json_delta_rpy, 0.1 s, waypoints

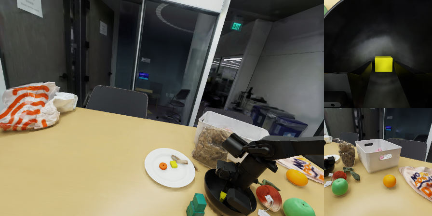R 315 214 27, 10 16 -98, 85 -53 0, 43. Camera 7 562 431, 93 -16 -32, -11 -98 19

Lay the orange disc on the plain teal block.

{"arm": {"position": {"x": 1.1, "y": 1.6, "z": 22.4}, "rotation": {"roll": -0.1, "pitch": -0.2, "yaw": -0.1}, "grip": 0.52}}
